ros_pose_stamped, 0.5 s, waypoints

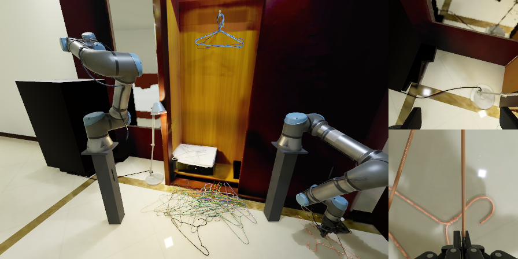R -242 -855 120, 2 1 -100, 0 100 1, 4. L 380 710 1082, 49 0 -87, 1 -100 0, 88. Camera -946 46 1149, 93 -3 -35, -3 -100 1
right_pose: {position: {x: -0.2421, y: -0.8552, z: 0.1202}, orientation: {x: -0.002, y: 1.000, z: 0.003, w: 0.010}}
right_gripper: {position: 0.0043}
left_pose: {position: {x: 0.3802, y: 0.7102, z: 1.0823}, orientation: {x: -0.968, y: -0.004, z: -0.252, w: 0.000}}
left_gripper: {position: 0.0876}

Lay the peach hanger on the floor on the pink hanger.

right_pose: {position: {x: -0.2225, y: -0.9102, z: 0.0424}, orientation: {x: -0.080, y: 0.997, z: 0.000, w: -0.008}}
right_gripper: {position: 0.0004}
